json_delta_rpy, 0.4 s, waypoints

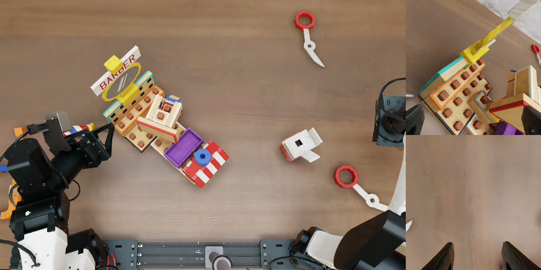R 287 -415 162, 30 -17 -94, -95 8 -31, 41. L 265 225 170, 81 -36 -46, -4 -82 57, 79. Camera 32 -2 896, 29 -1 -96, 0 -100 1

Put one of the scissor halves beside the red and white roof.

{"right": {"position": {"x": -98.0, "y": -14.7, "z": -54.6}, "rotation": {"roll": 8.2, "pitch": 11.8, "yaw": -25.2}}, "left": {"position": {"x": -0.1, "y": -0.1, "z": -0.1}}}
